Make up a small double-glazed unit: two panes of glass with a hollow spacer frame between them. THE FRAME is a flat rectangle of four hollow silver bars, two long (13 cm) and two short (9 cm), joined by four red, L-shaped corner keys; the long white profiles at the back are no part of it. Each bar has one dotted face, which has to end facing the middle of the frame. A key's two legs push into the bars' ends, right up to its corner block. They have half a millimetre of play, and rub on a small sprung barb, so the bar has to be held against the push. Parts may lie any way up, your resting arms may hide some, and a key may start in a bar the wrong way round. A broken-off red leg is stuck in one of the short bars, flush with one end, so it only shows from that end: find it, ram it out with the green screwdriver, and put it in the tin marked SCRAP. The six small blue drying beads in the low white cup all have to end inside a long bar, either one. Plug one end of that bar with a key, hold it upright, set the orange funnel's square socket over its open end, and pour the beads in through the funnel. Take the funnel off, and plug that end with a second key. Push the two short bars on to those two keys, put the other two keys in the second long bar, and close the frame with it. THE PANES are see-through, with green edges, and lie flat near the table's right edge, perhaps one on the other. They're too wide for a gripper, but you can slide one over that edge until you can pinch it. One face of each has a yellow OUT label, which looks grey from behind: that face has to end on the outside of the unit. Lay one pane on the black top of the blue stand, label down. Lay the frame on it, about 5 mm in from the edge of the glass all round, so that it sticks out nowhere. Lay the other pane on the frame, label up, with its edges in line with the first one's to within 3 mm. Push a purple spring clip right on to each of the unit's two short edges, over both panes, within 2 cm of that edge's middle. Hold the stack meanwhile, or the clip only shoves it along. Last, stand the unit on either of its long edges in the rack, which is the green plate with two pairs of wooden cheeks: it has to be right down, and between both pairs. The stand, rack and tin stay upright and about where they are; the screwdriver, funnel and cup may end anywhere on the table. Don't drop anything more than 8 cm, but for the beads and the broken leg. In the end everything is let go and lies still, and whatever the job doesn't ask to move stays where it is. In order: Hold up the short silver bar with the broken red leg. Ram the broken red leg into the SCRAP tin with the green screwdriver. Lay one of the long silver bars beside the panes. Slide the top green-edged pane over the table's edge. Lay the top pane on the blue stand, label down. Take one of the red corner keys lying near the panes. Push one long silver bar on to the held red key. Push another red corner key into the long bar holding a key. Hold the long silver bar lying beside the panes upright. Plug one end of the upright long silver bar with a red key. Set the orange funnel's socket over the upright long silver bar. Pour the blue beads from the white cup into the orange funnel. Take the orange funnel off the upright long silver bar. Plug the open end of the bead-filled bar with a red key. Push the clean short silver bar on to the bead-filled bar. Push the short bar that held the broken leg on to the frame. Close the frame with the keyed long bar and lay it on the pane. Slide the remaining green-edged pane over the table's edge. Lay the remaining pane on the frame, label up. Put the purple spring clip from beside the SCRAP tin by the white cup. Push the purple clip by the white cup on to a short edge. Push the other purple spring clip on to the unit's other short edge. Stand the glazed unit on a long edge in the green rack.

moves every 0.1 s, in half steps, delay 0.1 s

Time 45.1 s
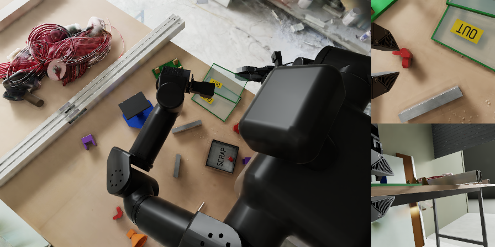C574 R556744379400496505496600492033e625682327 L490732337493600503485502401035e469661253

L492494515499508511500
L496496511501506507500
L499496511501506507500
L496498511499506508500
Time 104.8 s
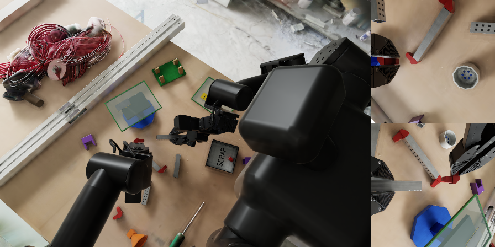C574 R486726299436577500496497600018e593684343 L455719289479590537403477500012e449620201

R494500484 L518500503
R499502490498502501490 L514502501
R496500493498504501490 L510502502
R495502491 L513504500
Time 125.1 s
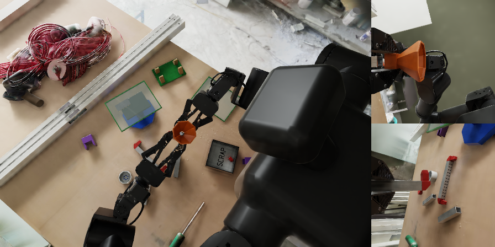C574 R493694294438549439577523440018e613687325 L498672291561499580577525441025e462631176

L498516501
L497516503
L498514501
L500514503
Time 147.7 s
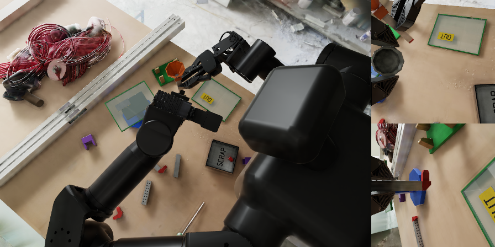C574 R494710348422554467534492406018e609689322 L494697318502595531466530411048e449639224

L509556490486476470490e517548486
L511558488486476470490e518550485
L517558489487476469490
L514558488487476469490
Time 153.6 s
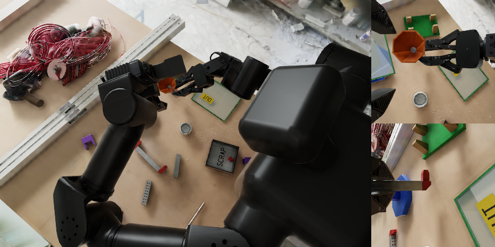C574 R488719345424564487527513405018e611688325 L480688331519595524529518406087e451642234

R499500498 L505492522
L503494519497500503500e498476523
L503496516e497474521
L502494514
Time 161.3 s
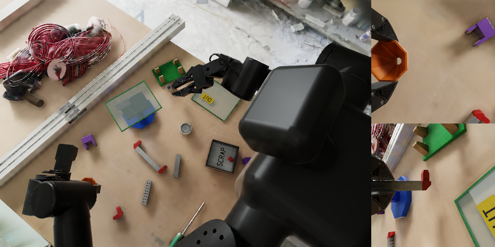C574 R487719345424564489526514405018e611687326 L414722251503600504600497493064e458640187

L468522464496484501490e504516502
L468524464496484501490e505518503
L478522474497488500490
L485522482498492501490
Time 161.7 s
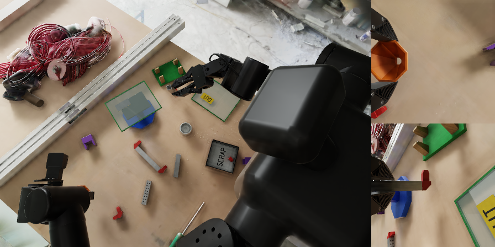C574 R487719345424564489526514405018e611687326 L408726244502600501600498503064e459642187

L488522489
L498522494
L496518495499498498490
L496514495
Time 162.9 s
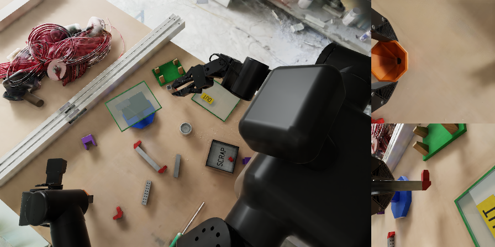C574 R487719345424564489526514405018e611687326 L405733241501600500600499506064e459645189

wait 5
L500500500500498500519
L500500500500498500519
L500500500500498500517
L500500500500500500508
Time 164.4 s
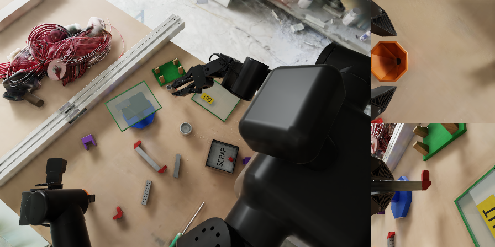C574 R487719345424564489526514405018e611687326 L405733242501600501600499507081e459646189

R510496468492492509490 L502448490501502502500
R511490457488490517490 L504432483501506502500
R512494467490492513490 L500444482
R514500470491492510490 L514458473504506502460
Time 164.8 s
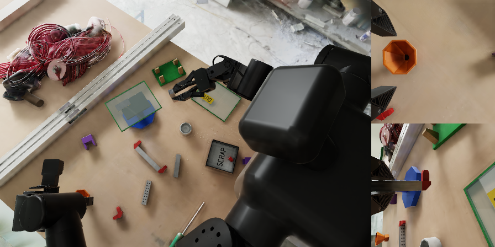C574 R488716338419556480532512406018e617687321 L407724240502600501600498504081e460640184

R508496462489488515490e518498456 L532462460510508499460
R508500462490490513490e514498452 L533466449507508499460
R505504465492490515490 L540488445507498502477
R499504459493486516490 L556508451511488501490
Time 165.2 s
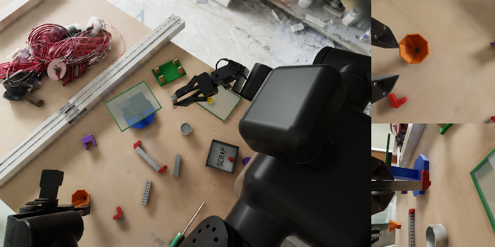C574 R489715332416547472537511408018e620686315 L411717235503600507600497499044e464632175

R500510469495488512490 L547512450506488501500
R492510462499484511490e491504489 L545520460503480500500
R486510452503478513490e483508496 L553532476507468502500
R477498441510476509490 L557534484504464502500
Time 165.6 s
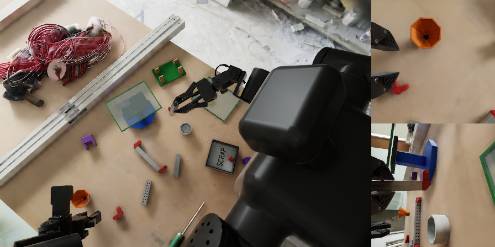C574 R488716324416537460547514413018e621686313 L422721229499599517599498513035e470617166

R478488443517478504490 L549530490500466500500
R484482459511484504490 L530518501500480500500
R489480468508488501490 L522514505498486501500
R490480472510490497490 L520514509500484503500
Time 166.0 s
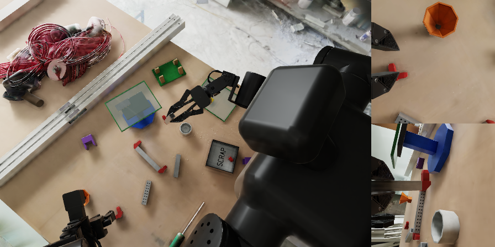C574 R484715315420538453557522421018e617687315 L431726228495598517594499533035e471614164

R488474471510492499490 L525516511500486500500
R491478476508494501490 L519512507500488500500
R496486480504494499490 L515510508500492500500
R497488484504494499490e496498524 L512508505500494500500
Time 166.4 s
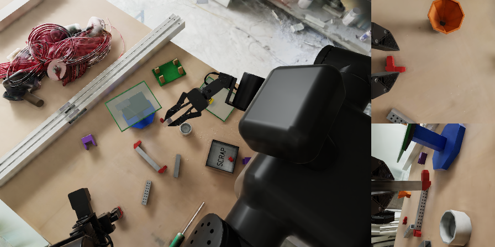C574 R483712311423542452560526425018e615688316 L434728229493598516591500541035e471615164

R497490490e498498525 L509506505500494500500
R497488490503496500490 L509506505
R497488487503496500490 L511508507499496498500
R495488488504496499490 L512508505499494498500
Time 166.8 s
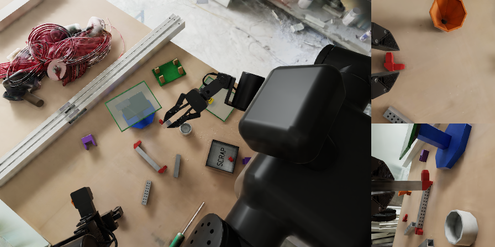C574 R482710308424544451563527427018e614687320 L436730230492598516589500546035e471616165

R497490487 L509508505
R498492491 L505506503
R499496496e499498511 L506504501
R499496498e500498513
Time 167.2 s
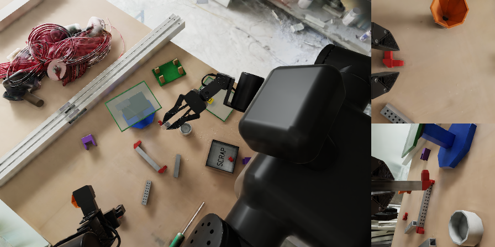C574 R482709307425545451564528428018e613688321 L437731231491598515588500547035e470617165

hold
R500496497
R500498497
R500498497
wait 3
L500510503
L499520506
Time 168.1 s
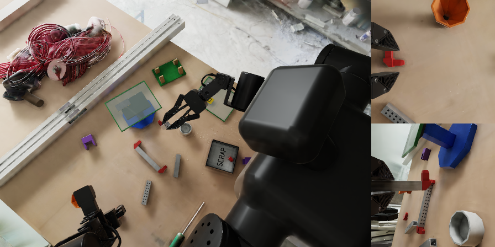C574 R481709307425545451564528428018e614687322 L437731231492599515588500547035e471617165

L499536508
L501546510
L502540509
L501532507
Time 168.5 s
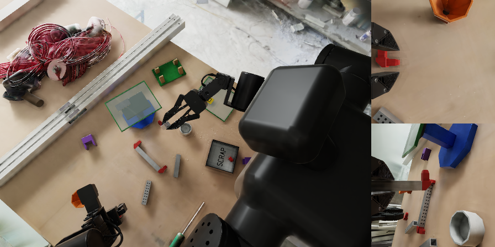C574 R481709307425545451564528428018e614687322 L437738232492599515588500547035e469622167

L498518504
L500512503
L498506501502500499464
L498502501502500499464
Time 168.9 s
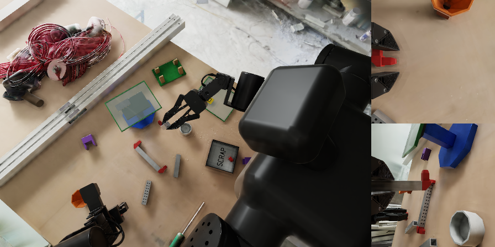C574 R481709307425545451564528428018e614687322 L437741233492599515588500547035e469625167

L499500498500498500473
L499500498501498502488
L498500501501500502488
L500502497498502501488
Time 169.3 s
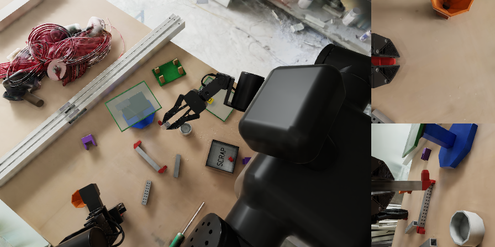C574 R481709307425545451564528428018e614687322 L437741233492598516588499548013e469624167

L500484500
L500466500
L493452504
L490450501
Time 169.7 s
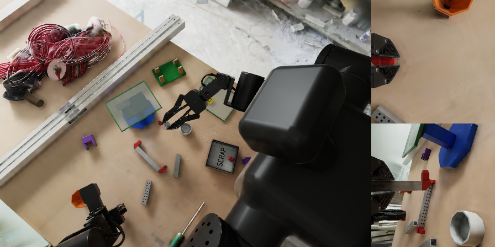C574 R481709307425545451564528428018e614687322 L438738233493599516588499547013e469623167

L491468502
L491486502
L497498503
hold
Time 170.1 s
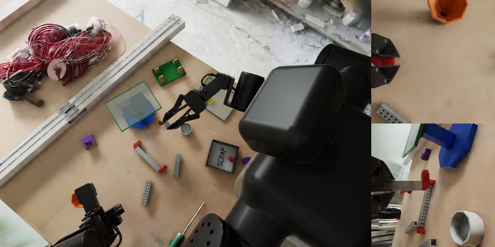C574 R481709307425545451564528428018e614687322 L437733233492598516588500547013e470619166

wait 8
R500498497 L509488508503500495490
R499498496 L518476516508500491490
R498498491500500503490 L525458526513502487490
R497496490 L531448531516504484490
R498498488500500503490 L530448533517504486490
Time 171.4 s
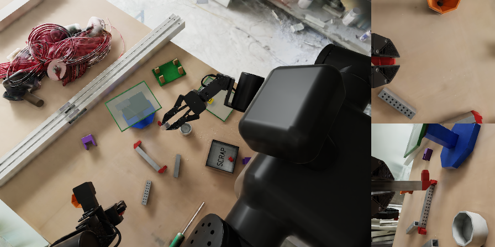C574 R481708306425544451564529428018e614687322 L442727238500597522588489546013e470617165

R497496487498500504490 L531448531516502484490
R499494483498502504490 L533448533517502483490
R497496481498502504490 L532446536517504483490
R498496486e505498503 L519466520511502491490
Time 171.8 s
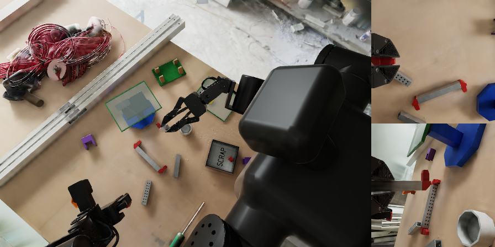C574 R481707303423542451562530428018e614687320 L450717245513593534587472542013e472612164

R497496484497500503490e504498505 L521464522511502491490
R497494481498500504490 L533454527514502483490
R496490477498500507490 L537446535517504483490
R499494483 L518466522511502491490
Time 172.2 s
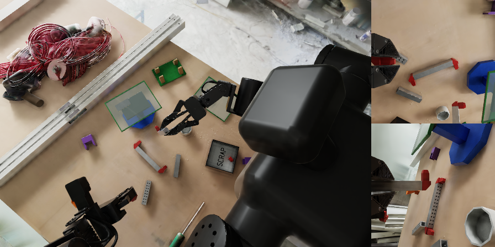C574 R480706300422539451561531427018e615687320 L456708251524587543584460537013e473610163

R499494483498502504490 L521466522509502490490
R496488480497502505490 L530456530516502484490
R497486471495500507490 L534446537517502483490
R497492481 L522466520509502490490
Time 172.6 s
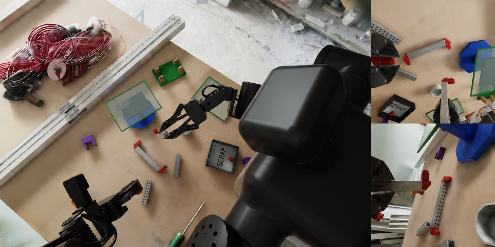C574 R479704296420535451559532426018e616687318 L462700256533580550580448531013e474609163

R499492480498502504490 L524466522512502490490
R498488478497502505490e508498501 L533456530516504484490
R500484472495502507490e508496501 L538448533516504482490
R500492484 L522466523509502490490
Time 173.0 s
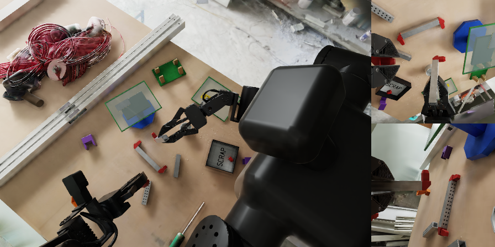C574 R479701293418531452557533425018e617687317 L468691262542571557574438524013e474608162

R500492482498500504490 L522468523511502491490
R499488480497500505490 L533456530516504484490
R499486474495502507490 L538446536519504482490
R500490484 L522466523511502488490
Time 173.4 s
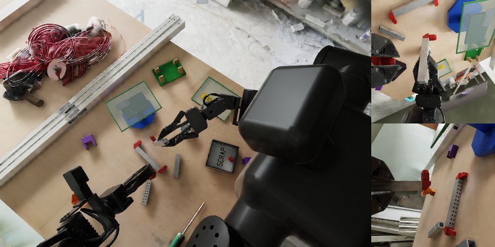C574 R479699289417528451556534424018e618687316 L473684267548563561569430517013e474609163

R502490483495500504490e506498501 L523466525511502488490
R499486483497502505490e505498503 L534456531516502484490
R501486479497502505490 L538448536517504483490e494502505
R502492483 L525468521511502488490
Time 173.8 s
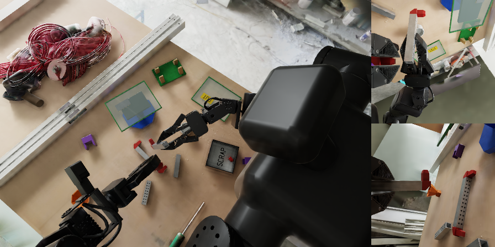C574 R478696286415523452553534422018e619686315 L480674273556549567561421507013e473610163

R503494487497500503490 L524474519509502490490
R499490490 L528470521510502487490
R498492488497500503490 L528466524511504485490
R499492490 L522472520509502490490
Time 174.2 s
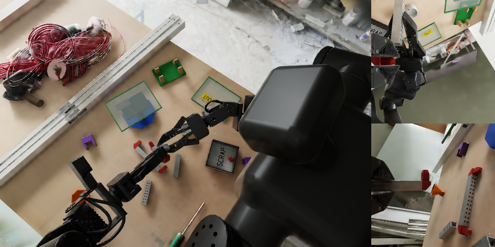C574 R479695284415521452552533422018e620686314 L485667278561539569554416500013e472611164

R501496492498502501490 L517478517509502492490
R499498496 L509488508505500496490
R499496493497500503490e502498509 L506496510505500493490
R499494493e503498510 L506500513506502492490
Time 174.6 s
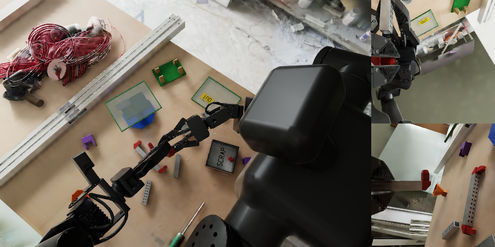C574 R478694282414519452551533421018e620686313 L488663281563532570550413495013e471613165

R501498492500500503490 L507502515506502492490
R501498494 L505500512503500495490
R502500496 L499506506
R502502496 L496510501
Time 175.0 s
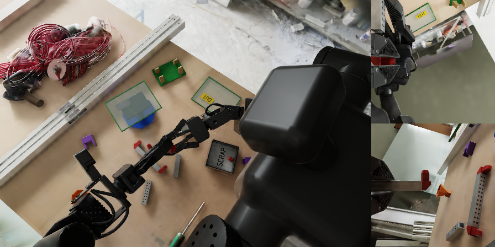C574 R478692281414517452550534420018e620686314 L489663283565527571546412492013e470616166

L494514499
R500498497 L496512501
L498508501
L498504501
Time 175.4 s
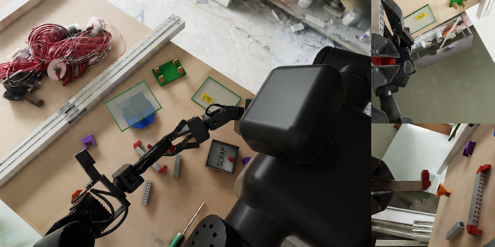C574 R478692281414517452550533420018e621686314 L488665284565527571546412492013e469618166

hold
hold
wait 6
L499504498500502497490
L497508497502502496490
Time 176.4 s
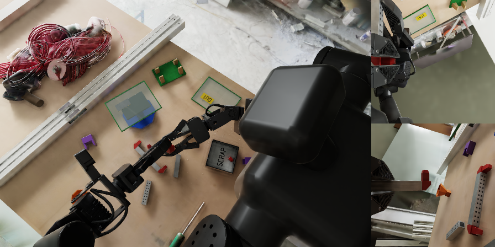C574 R478692281414517452550533420018e620686314 L488666284565527571546411492013e469618167

L497510500
L496512501500500497490
L496512501
L496510501502500496490
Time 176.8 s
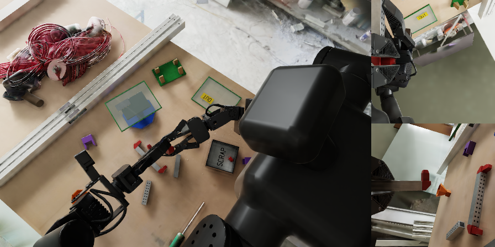C574 R478692281414517452550533420018e620686314 L487668283566525570544411491013e468620167

L496508501
L494510502
L497506503
hold
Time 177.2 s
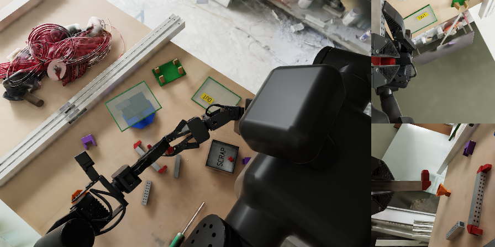C574 R478692280414517452551533420018e620686314 L486669283567524570542410490013e468622168

hold
hold
L497504500
L496508501
L496512501
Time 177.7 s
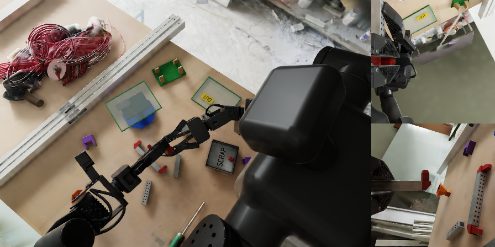C574 R478692281414517452551533420018e620686314 L486670283567523571542410490013e468622168

L493514501
L493514501
L493514501
L494514499
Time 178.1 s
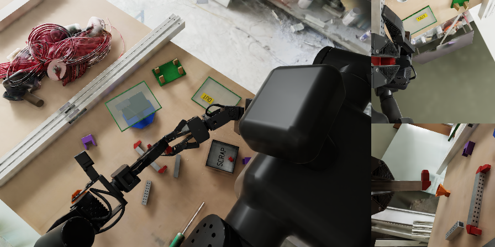C574 R478693281414517453550533420018e621686314 L485671284567523571542410489013e467624169

L492516499
L494512499
L496508498
L496506498
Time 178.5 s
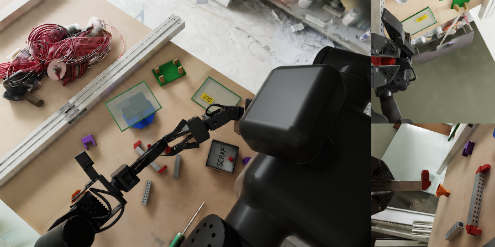C574 R478693281414517453550533420018e621686314 L485673284567523571542410489013e467625169

L497506500
L497506500
L499506498
L499504498
L499504498
L499504498
L499504498
L499504498
L499504498
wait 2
L499502498500500500514
L499502498500500500512
L499502498500498500511
hold
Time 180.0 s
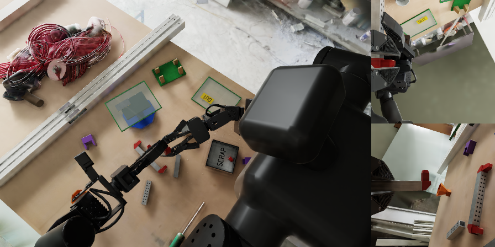C574 R479692280414517452551533420018e621686314 L484674284567523571542410490020e467625169

R500504503
R500504503 L501496502
R500504503 L501496502
R500504503
R500504503 L492494491
R500504503 L483490483
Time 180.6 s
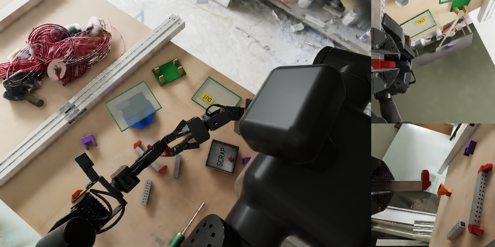C574 R479692280414517452551533420018e621686314 L484674284566524571543410490024e467624169

R500506503 L468496464499502506500
R500504503 L459504454499502511500
R500504500 L463528453495504522517
R505504496 L471546459496506529517
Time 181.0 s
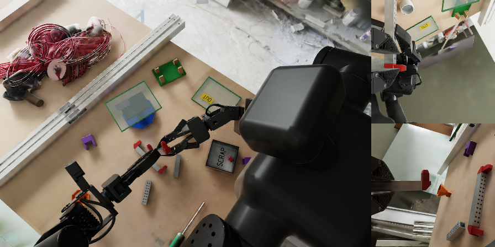C574 R478692281414517453550534420018e621686314 L478675276566529570548413490026e469620167

R505504496 L489528478498504517514
R511510488504490499490e499498521 L495530478497504518506
R517514480510482499490e496498532 L490548472496506529500
R514514486509486498490 L494536477497504521500
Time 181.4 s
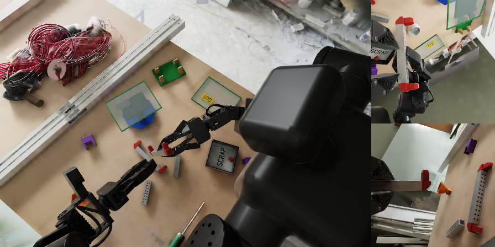C574 R480693279415518450553535423018e621686316 L474684270562542566563423491041e470616165

R520516481510482497490 L495536475497504521500
R528522471513474497490 L488550471496506529500
R520516481512480498490 L494538477497504518500
R522520479513480497490 L495538475497504518500
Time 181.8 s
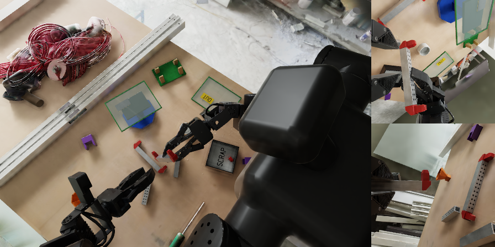C574 R484696275423523440564539433018e619685322 L472694265555555563576435491041e473611164

R528524471517474496490 L488550471496506529500
R522518479513480497490 L495536475497506521500
R520516481513480497490e487502513 L496538477495506519500
R529524473516476494490e483502514 L490552472496506529500
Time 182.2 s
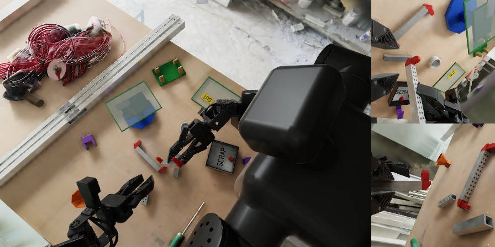C574 R488699271433530432573543448018e617685327 L469703259546566559585449490041e474609163

R519516479512484495490 L498536478498504520500
R522518479515482496490 L499538474497504518500
R529522473519476495490 L488550471495506528500
R522514479513482497490 L498538476495504519500
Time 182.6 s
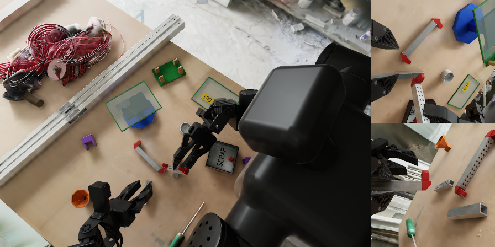C574 R493703266445540427581545463018e614686329 L466712254535575556593466488041e475607162

R520512478513482497490 L498538478497506518500
R526520475518480493490 L491546476496506524500
R522514479515484496490 L498540478497504518500
R516506482510486497490 L502530483497504515500
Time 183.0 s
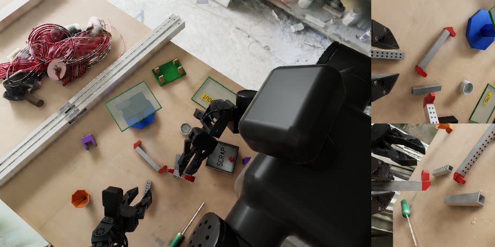C574 R498707262456550425587545479018e609686332 L464722249523582552597482485041e476606162

R516510484510488497490 L497528484497504515500
R511508485510490497490 L500524487499504511500
R513506487507490496490 L499520490499502508500
R508502488506492498490 L499516493499502508500
